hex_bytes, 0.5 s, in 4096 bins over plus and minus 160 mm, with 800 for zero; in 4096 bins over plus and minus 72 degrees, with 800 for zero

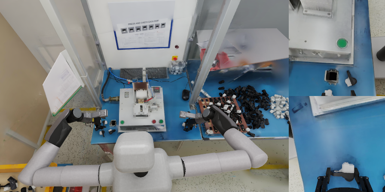R 278 1134 490, -41 91 9, 23 0 97, 50. L -313 1033 481, 42 88 23, 13 19 -97, 57. Camera 1158, -2 83 56, 100 3 0

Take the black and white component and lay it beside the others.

CB068E54D95AA6B963E0BCF48A98B28D1A7E8F42E6
